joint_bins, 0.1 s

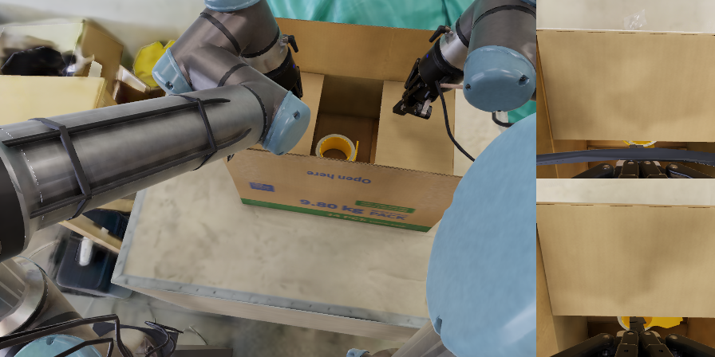R joints 78 -76 112 -123 -73 -99, 543 -175 233, 1 30 -95, -100 5 1, 0. L joints 56 -74 112 -138 -105 58, 504 20 237, -2 -30 -95, 100 -5 0, 1. Camera 86 -29 889, 39 13 -91, 14 -99 -8

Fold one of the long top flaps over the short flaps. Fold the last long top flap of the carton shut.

129 129 114 141 128 129 1 125 117 127 139 129 125 0
